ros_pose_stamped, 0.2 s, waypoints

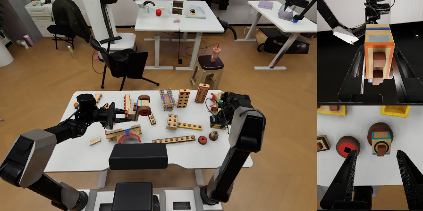R 311 -407 104, 8 2 -100, -11 -99 -3, 51. L 284 58 269, 6 -98 -20, 100 5 8, 31. Camera -86 -54 804, 62 -4 -78, -4 -100 1
right_pose: {position: {x: 0.3106, y: -0.4066, z: 0.1038}, orientation: {x: -0.998, y: 0.055, z: -0.037, w: 0.013}}
right_gripper: {position: 0.0513}
left_pose: {position: {x: 0.2841, y: 0.0583, z: 0.2692}, orientation: {x: 0.554, y: 0.542, z: -0.413, w: 0.479}}
left_gripper: {position: 0.0311}

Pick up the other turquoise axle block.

right_pose: {position: {x: 0.3004, y: -0.4122, z: 0.0978}, orientation: {x: -0.999, y: 0.038, z: -0.015, w: 0.007}}
right_gripper: {position: 0.0519}
left_pose: {position: {x: 0.2849, y: 0.0582, z: 0.2689}, orientation: {x: 0.554, y: 0.538, z: -0.412, w: 0.483}}
left_gripper: {position: 0.0000}
